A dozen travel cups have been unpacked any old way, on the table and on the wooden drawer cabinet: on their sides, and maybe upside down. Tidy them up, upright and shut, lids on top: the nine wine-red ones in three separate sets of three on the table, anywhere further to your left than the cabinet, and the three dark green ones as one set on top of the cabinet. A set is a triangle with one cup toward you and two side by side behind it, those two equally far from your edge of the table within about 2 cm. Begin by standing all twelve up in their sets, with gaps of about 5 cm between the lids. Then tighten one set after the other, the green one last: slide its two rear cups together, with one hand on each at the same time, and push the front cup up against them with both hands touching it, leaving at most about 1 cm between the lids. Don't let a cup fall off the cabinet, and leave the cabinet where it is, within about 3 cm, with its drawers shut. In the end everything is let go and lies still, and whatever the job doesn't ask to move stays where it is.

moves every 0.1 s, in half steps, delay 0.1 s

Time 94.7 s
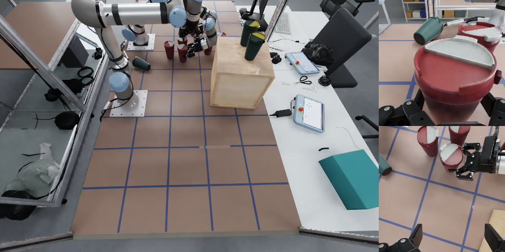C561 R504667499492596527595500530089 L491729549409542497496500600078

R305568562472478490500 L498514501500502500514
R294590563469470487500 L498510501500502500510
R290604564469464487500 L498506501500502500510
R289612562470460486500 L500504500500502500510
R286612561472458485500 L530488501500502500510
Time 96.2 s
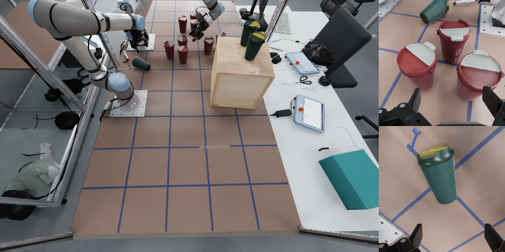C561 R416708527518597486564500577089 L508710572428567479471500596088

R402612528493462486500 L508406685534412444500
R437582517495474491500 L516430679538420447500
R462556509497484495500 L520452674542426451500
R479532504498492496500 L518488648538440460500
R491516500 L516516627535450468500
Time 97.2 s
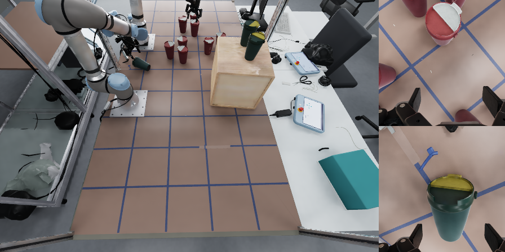C561 R399726532529595486545499589089 L511699614482595475419500559088

hold
hold
hold
hold
hold
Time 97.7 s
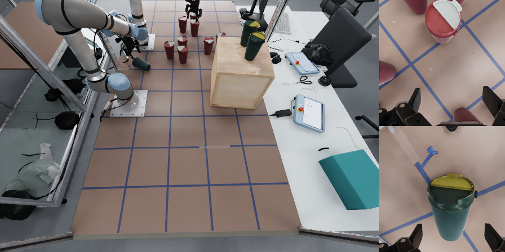C561 R399726532529595486546499589089 L511699615483596476418500558088

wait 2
R506522499
R511544494499500503500
R518570491
R522590486
R524592485
R524590485
R522578486
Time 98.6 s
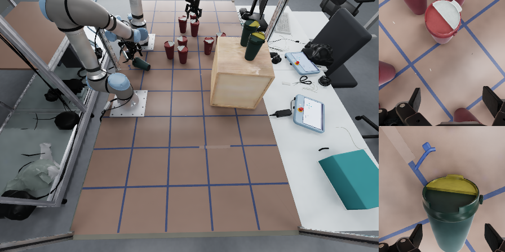C561 R401735531528595486546500589089 L511699615483596476419500558088

R519566488
R512546489
R507530492
R503516494500500500460
R501506497500500500460
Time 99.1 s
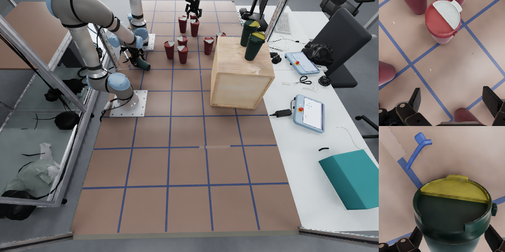C561 R404744530528595486546500589089 L511699615483596476419500558088

R499502498500500500460
hold
R499500498500500500460
R499500498500500500460
R513462495502506504460
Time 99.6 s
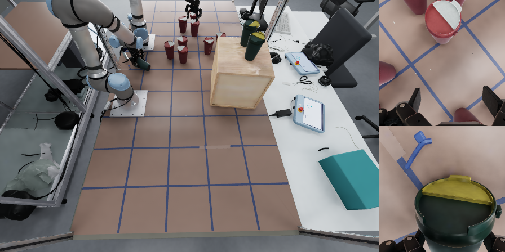C561 R404744529528595486546500589079 L511699615483596476419500558088

R527426491504512507490
R562386481511530517490
R597358475517544525490
R627348463524558533490
R649346457530566536490
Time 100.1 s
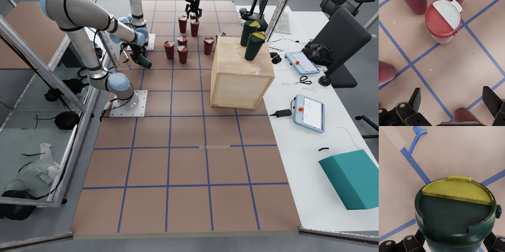C561 R410733527520597486555500584079 L511699615483596476419500558088

R664350451537568537490
R672352449542570537490
R679356446545566535490
R683358444549564533490
R686358442551558530490
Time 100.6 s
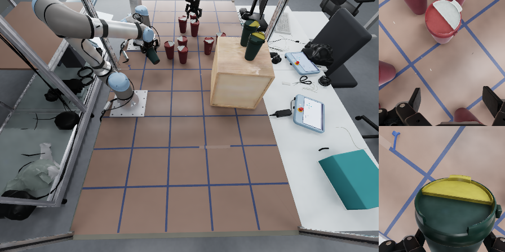C561 R434711521498600501580501560079 L511699615483596476419500558088

R688358441552554527490
R691358438555548523490
R690356436557544523490
R689354434559544519490
R689350434560546516490
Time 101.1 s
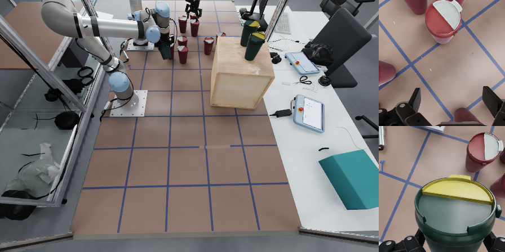C561 R462691512487595530593501536079 L511699615483596476419500558088

R686348433560552512490
R683344435561558509490
R681344436561566505490
R680346434559574501490
R684354434556578496490
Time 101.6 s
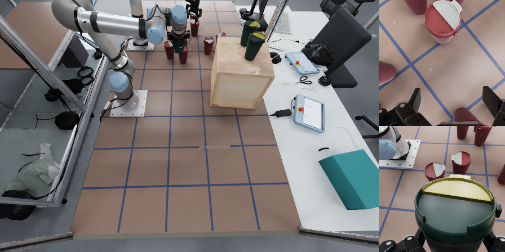C561 R489668503495579561600500509079 L511699615483596476419500558088

R690364431553582493490
R699380427546578490490
R705394426544576489490
R710416423538570487490
R715432423533564485490
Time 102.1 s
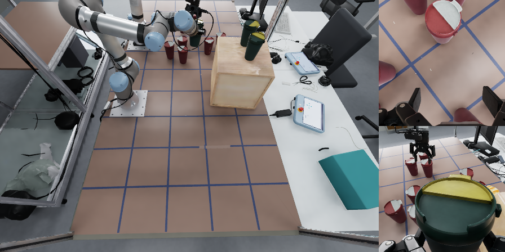C561 R519650493526561575595500467079 L511699615483596476419500558088

R715452423528558485490
R715466423524552485490
R699482429519544488490
R685494436517538489490
R652510446512530492490
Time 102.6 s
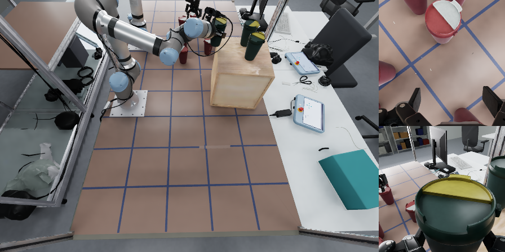C561 R547643483550548572582500443079 L511699615483596476419500558088

R626524455510524493490
R584522470506516495490
R553516481503510496490
R528510490501506497490
R515504494
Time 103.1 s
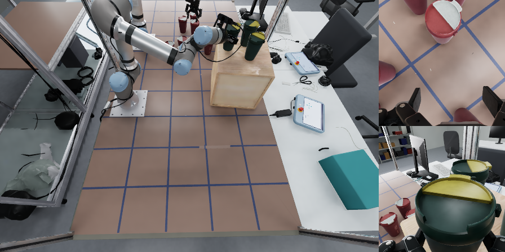C561 R567645476561543567573501432079 L511699615483596476419500558088

R508500498
R504498500
hold
hold
hold
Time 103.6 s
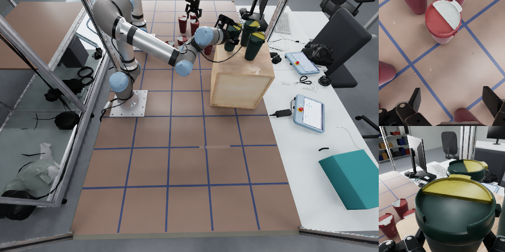C561 R569646475562542566573500431079 L511699615483596476419500558088

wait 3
R498510501 L543508500498498501500
R498518501 L587514502496496502500
R498524501 L639540507488482508460
R500530500 L675566511481470512460
R500526500 L693596515472452515460
R500522500 L699620519464440517490
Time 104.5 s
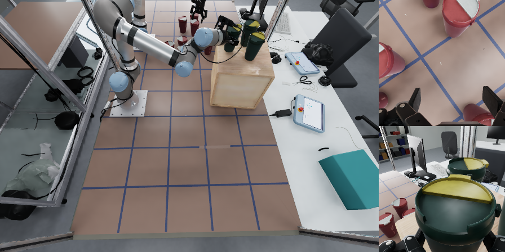C561 R569648475562542566573500431079 L525702615482594471415500553083

R500516500500502500514 L700638521463432515460
R500512500500502500510 L700648521463428512460
R497508499500502500510 L694654514471428508460
R497506499500500500510 L689656508478428505460
R477490478500500500510 L669644496481434503460
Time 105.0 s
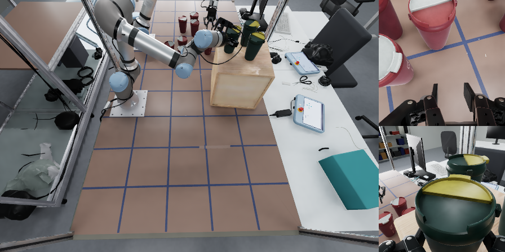C561 R569649475563542565572500431084 L554722618490586450402501521034

R456474455 L650632486485438501472
R421468455495512507500 L615612474487452500487
R393468463488524515500 L584594463488464499492
R365502500481534524500 L553566468493478499500
R345536531477542530500 L531542477495488498500
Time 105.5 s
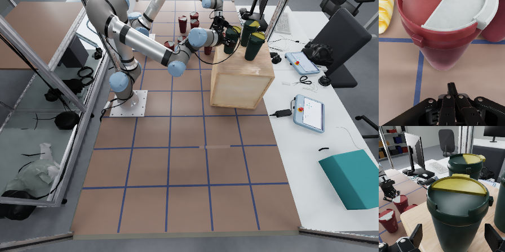C561 R561647471564545562569500428089 L575741615505582443400500492000

R354584571478534527460 L515524485497494499500
R371620598481526524460 L507514492
R402642625484516522460 L503508496
R429654645485510519490 L501506497
R455656661486508521460 L501504497
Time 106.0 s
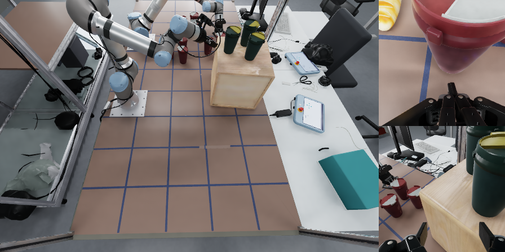C561 R541659482566560546557501418070 L578745613508581442401501488000

R472656672486510521460
R487654680486510521460
R499652685486512521460
R510650686486512521461
R519650686486512521474
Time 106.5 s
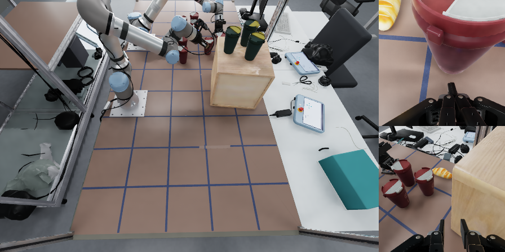C561 R538683507560570538553501415020 L578745613507581442401501488000

R533654681488512520488
R543656678489510517491
R560662665493508513500
R575666655496508509500
R600670628500504500500
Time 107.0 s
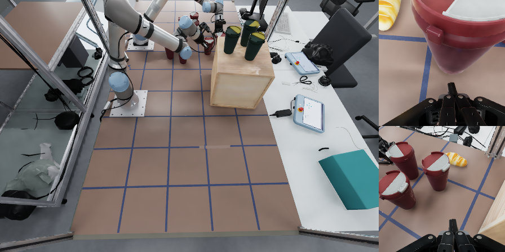C561 R542703531555577531548501412000 L578745613507581442401501488000

R619672605503502494500
R636664572506498486500
R647656545510494481500
R643638523511492478500
R636620506513492477500
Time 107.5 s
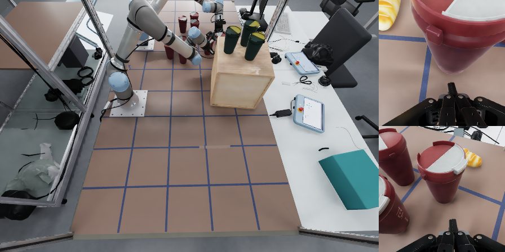C561 R561730549558575532547501412000 L578745613507581442401500488000

R615596501510492481500
R598578501508494485500
R568552501506496490500
R543534500503498494500
R525518501
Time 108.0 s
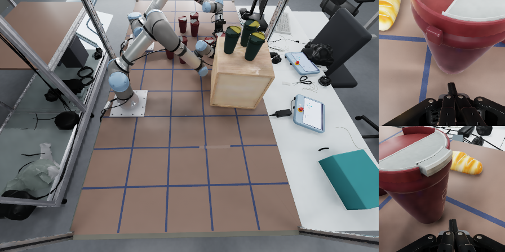C561 R576744549563568537550501414000 L578745613507581442401501488000

R513510500
R507504501
R504502500
hold
hold
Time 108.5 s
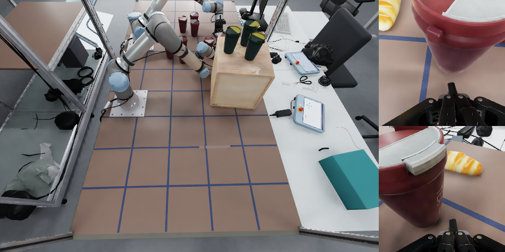C561 R579746550564567538551501414000 L578745613507581442401501488000

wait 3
R499500512 L499500489
R499500523 L500500478
R498500535 L500500466
R495500543 L499502455
R497500547 L499502451
R496500549 L499502451
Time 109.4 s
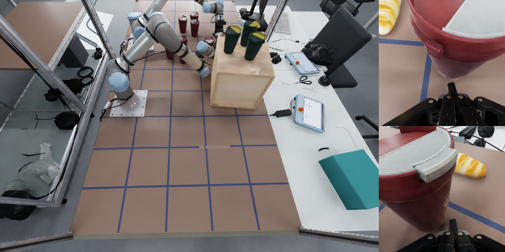C561 R579746553564567538551501414000 L578745610508581442401501488000

R496502545 L499502455
R497502538 L499500460
R497502529 L499500471
R498502517 L499500480
R498502510 L499500489
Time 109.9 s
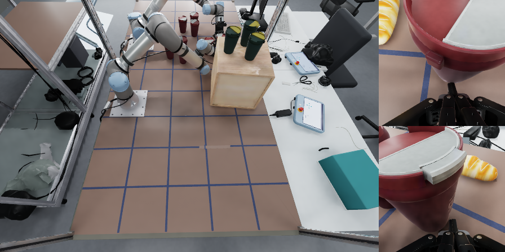C561 R579746559564567538551500414000 L579745604508581442401501488000

R499500503 L498502496
R468490485500498500500 L485486528498498501500
R436480468 L471470558500496500500
R394470469501482497500 L425456564496486500500
R363462479503468494500 L383448561493476499500
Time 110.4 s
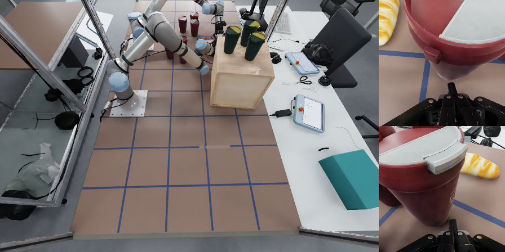C561 R577746559564567538551501414000 L578744604508581442401501488000

R333460499503448494500 L340454522490468498500
R311460517504434495500 L313464486490462498500
R315468539496426505500 L306482447497458499500
R327478558488424511500 L307498418504456503500
R362500569482428514500 L342518404506458503500
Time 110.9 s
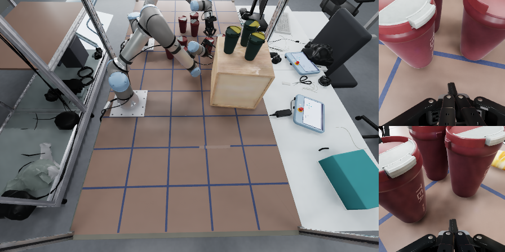C561 R552741558552566554572500431000 L555737608518579441404501472000

R394520577480434513500 L376536395506462503500
R432534573483450511500 L424548404505472502500
R466540569488464506500 L460554419503480501500
R484532551493480504500 L482544444503488501500
R492526533496488502500 L493532465501492502500
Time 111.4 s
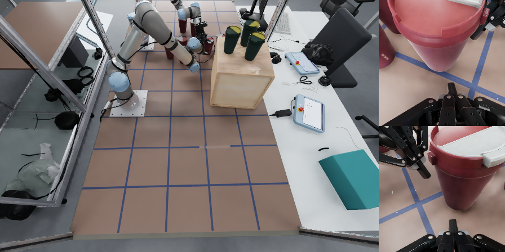C561 R538743569530574561590500456000 L538742593527580447411501455000

R497516520 L495520482
R497508511 L498512492
R498504505 L496508497
R497502504 L498506501
L498506501
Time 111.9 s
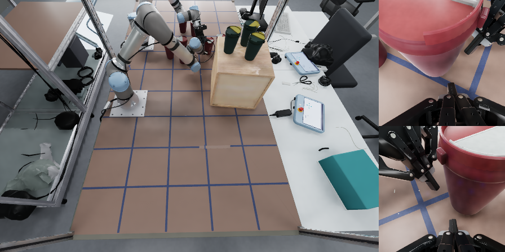C561 R537746572527574561591500459000 L538745590528581448412501453000

L499504503
hold
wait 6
R511500499 L512498496
R521500501 L521498493
R530500502 L532498492
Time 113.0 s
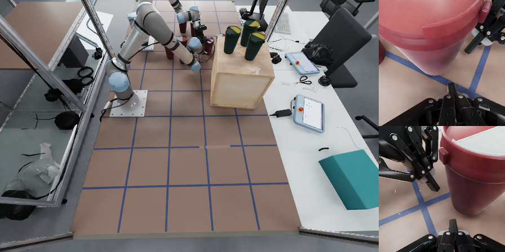C561 R537746572527574561591500459000 L538745590528581448412500453000

R539500505 L537500490
R541500506 L541500488
R543500505 L543500487
R543500505 L543500487
R543500505 L544500489
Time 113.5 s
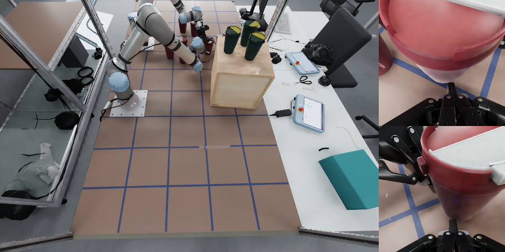C561 R542746573527574561591500459000 L543745589528581448412500453000

R543502505 L544500489
R543502505 L544502489
R539502505 L539502489
R534502505 L533502490
R524500503 L523502493
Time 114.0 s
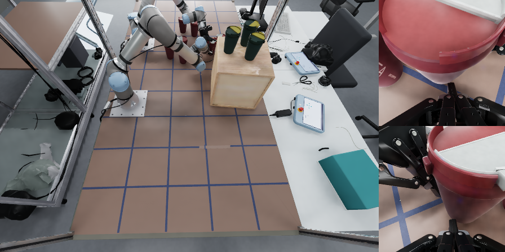C561 R548746573527574561591500459000 L550745587528581448412500453000

R516500501 L515500494
R509500500 L507500496
R502500499 L501500497
R484490481 L503490519503504501500
R465478466 L506480537505506502500
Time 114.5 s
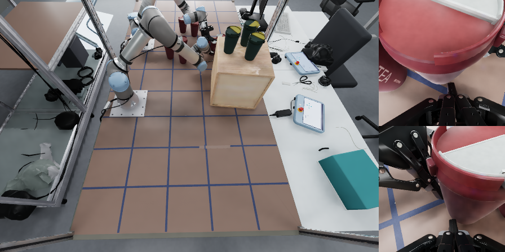C561 R551746574527574561591500459000 L552745587528581448412500453000

R432464490498498501500 L542466573512514505500
R404450518496496502500 L577452602517520507500
R385452573493492504500 L612444629522526509500
R373458620488488504500 L635442649525530510500
R385470661487474505500 L640444666522528509500
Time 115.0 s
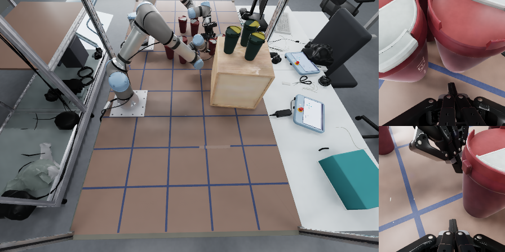C561 R540741575525576560592500461000 L560740598522585452408501460000

R400482689484464504500 L638446681520526508500
R420480708482456505500 L607458699509514504500
R432484717478452505500 L575468715498502501500
R444490714478456505500 L529488726484490495500
R452496707478460505500 L494502733472480490500
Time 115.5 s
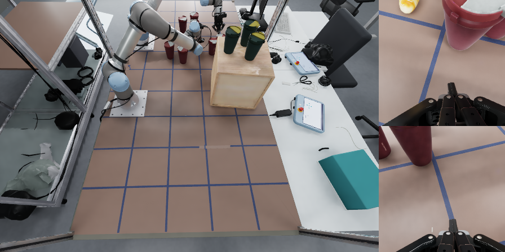C561 R526738602513581557597500478000 L578733626514589456405500469000

R464518683481470503500 L472518733469480487500
R474538660485478501500 L461530734466482486500
R483550624491486500500 L449538733474496489500
R489558596494492501500 L442542732482508491500
R495546564 L408538714491516496500
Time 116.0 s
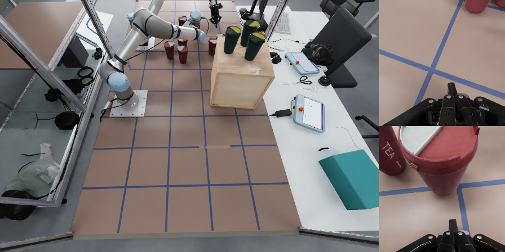C561 R521740629504586551600500492000 L575736661523581445408500462000

R497534538 L376532695497522499500
R498520521 L337522663501520502500
R498512510 L309516639504518503500
R498506505 L295512613504514503500
R499504503 L289508593504512500500
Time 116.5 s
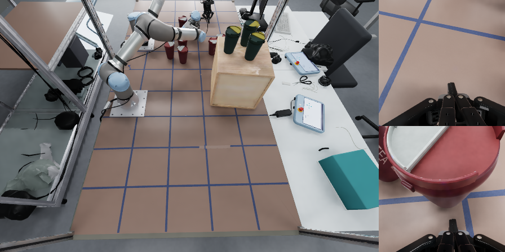C561 R521745635503587550600501494000 L555740689518579442404500471000

L302510571504510500500
L317514552504508500500
L355524525503506501500
L388532506
L428528496
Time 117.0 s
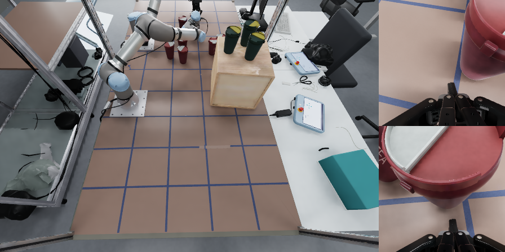C561 R521746635503587550600501494000 L527742700515580443403500475000

L457520495
L478512496
L490504498
L496502500
hold
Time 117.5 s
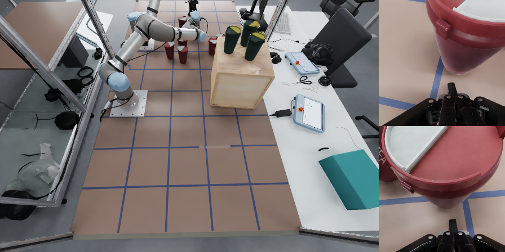C561 R521746635503587550600501494000 L520745699514581442403500476000

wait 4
R502496512 L501500488
R501496524 L501500475
R500496536 L501500463
R498504544 L502500456
R497506547 L504500451
R496506549 L504500451
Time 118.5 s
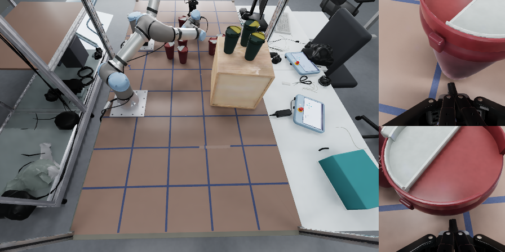C561 R521745639503587550600500494000 L520745696514581443403500476000

R495506543 L504500455
R497506538 L502500461
R496506527 L501500472
R498506517 L502500481
R497506508 L502500490
